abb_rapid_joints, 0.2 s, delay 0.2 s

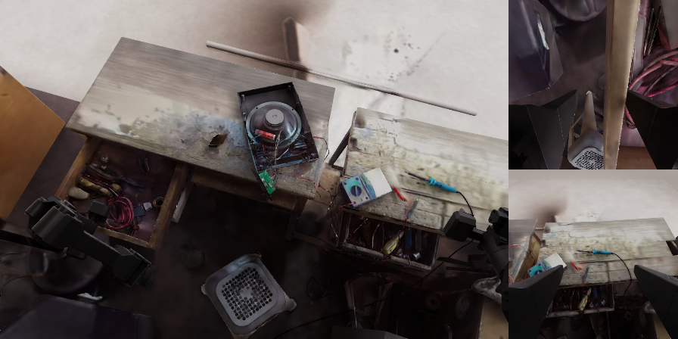R joints -1 69 75 -44 0 1, 354 -403 300, 79 0 -62, -1 -100 -1, 86. L joints 73 108 39 -22 1 -17, 73 631 -78, 1 -2 -100, 100 1 1, 55. Camera -11 41 1062, 39 12 -91, 31 -95 0
T_ROB_R: MoveAbsJ [-0.6,69.4,74.8,-43.5,-0.3,0.6], vmax, fine, tool0;
T_ROB_R: g_MoveTo 86.0;
T_ROB_L: MoveAbsJ [73.3,108.2,39.3,-21.8,0.8,-17.2], vmax, fine, tool0;
T_ROB_L: g_MoveTo 54.7;

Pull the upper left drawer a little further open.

T_ROB_L: MoveAbsJ [70.9,104.7,41.2,-27.6,0.3,-19.9], vmax, fine, tool0;
T_ROB_L: g_MoveTo 54.6;
